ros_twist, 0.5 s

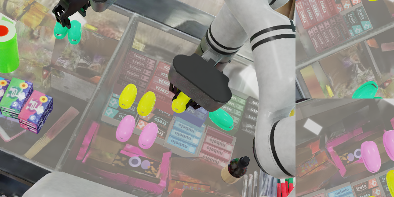R 435 -57 67, 3 5 -100, 26 96 5, 23. L 519 216 77, 22 3 -97, -91 38 -19, 38. Camera 0 -3 709, 53 1 -85, 33 -92 19

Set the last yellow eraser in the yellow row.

right_twist: {linear: {x: -0.015, y: 0.023, z: -0.007}, angular: {x: 0.00, y: 0.02, z: 0.25}}
right_gripper: {position: 0.000}
left_twist: {linear: {x: 0.001, y: -0.002, z: 0.000}, angular: {x: 0.16, y: 0.01, z: -0.68}}
left_gripper: {position: 0.038}
